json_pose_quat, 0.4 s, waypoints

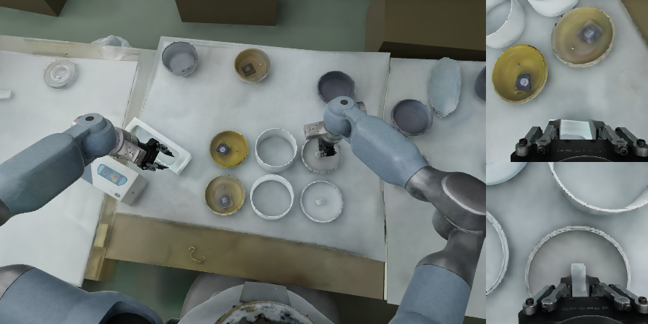R 546 -161 30, 0 0 -100, 96 27 0, 19. L 430 329 148, 12 -34 -93, -88 40 -26, 37. Camera 142 13 1132, 30 8 -95, 11 -99 -5
{"right": {"position": [0.546, -0.161, 0.030], "rotation": [0.000, -0.603, -0.798, 0.000], "gripper": 0.019}, "left": {"position": [0.430, 0.329, 0.148], "rotation": [0.041, 0.519, -0.835, 0.179], "gripper": 0.037}}

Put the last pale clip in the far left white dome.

{"right": {"position": [0.545, -0.162, 0.019], "rotation": [0.000, -0.603, -0.798, 0.001], "gripper": 0.000}, "left": {"position": [0.429, 0.329, 0.147]}}
